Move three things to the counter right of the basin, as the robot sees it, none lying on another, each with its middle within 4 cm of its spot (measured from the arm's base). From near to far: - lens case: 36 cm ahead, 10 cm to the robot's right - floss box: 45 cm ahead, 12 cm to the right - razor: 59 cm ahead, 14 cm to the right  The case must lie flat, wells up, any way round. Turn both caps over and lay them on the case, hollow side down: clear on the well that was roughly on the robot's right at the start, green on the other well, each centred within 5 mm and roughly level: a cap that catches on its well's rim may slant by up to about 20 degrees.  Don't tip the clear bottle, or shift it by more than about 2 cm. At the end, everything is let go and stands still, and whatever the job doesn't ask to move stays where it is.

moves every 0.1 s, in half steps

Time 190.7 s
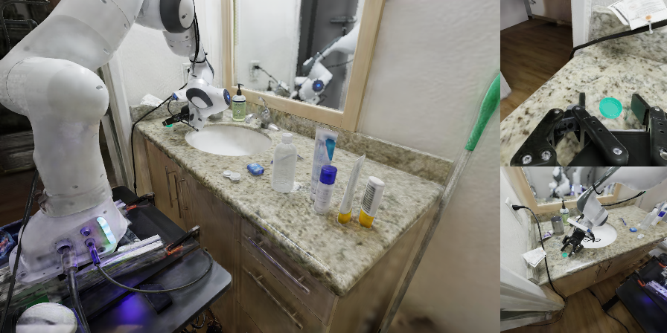C526 R401590537415542533536501593062e439481429

R498522513
R501518513
R502516511
R502514511
R503514509
R503514509
R503514509
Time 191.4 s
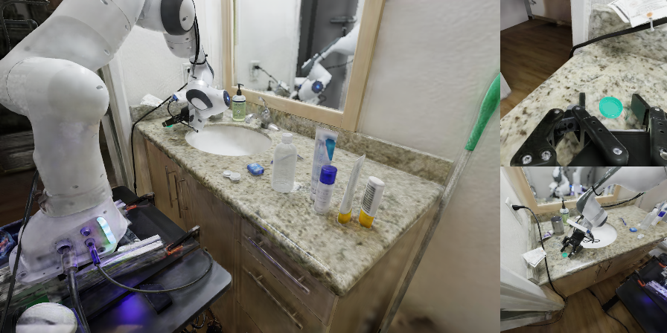C526 R401591537415541533536501593062e439483430

R503514509
R500512507
R498508506
R498502503
hold
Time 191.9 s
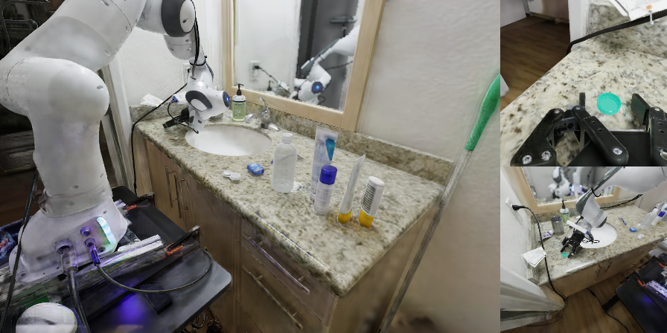C526 R401593538416543533537500593062e439483430

hold
hold
R499498502500500500460
R499498502500500500460
R499498502500500500460
R498498499500500500460
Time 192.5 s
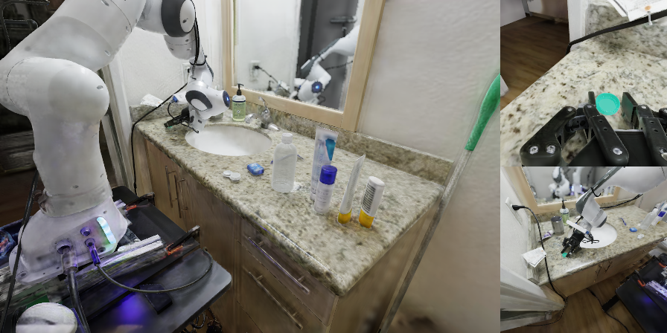C526 R401593539416543534537500593035e439483430

R498500499500500500460
R498500499500500500469
R498500499500500500470
R498500499500500500470
hold
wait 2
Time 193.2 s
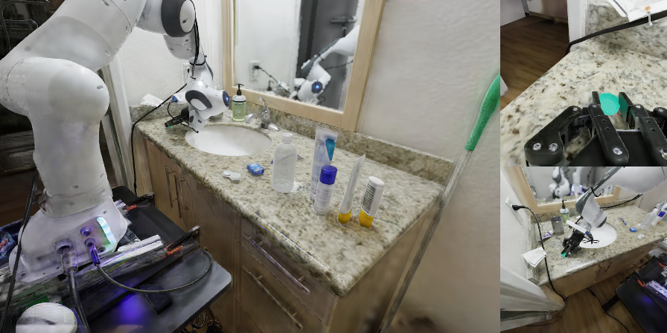C526 R401593539416543534537500593030e438483430

hold
R501488498
R502478497
R502464497
R502450497
R503454495
R503462492
R502474487
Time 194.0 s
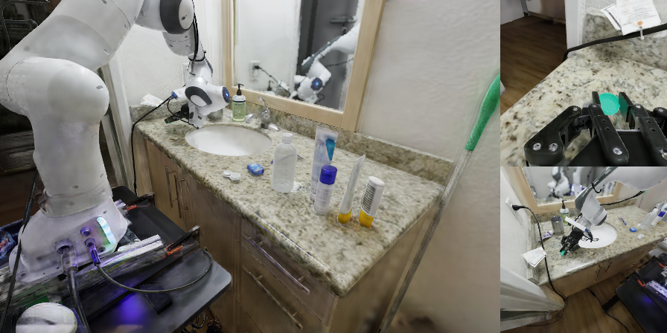C526 R401588541416542535537497593030e438482429

R499482483493500503490
R499488483493500503490
R498490484
R498490484
R498490484
